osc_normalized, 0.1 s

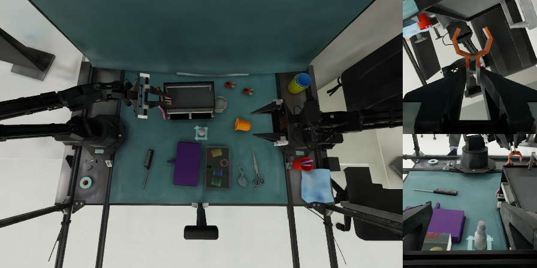R -8 -182 271, -3 99 -11, 100 3 2, 67. L 93 131 239, 4 -94 -35, 91 -11 39, 11. Camera -154 5 783, 21 -1 -98, 1 -100 1

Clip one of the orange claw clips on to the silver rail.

[0.000, 0.000, 0.000, 0.000, 0.000, 0.000, -1.00, 0.062, -0.010, 0.039, -0.009, 0.103, 0.043, 1.00]
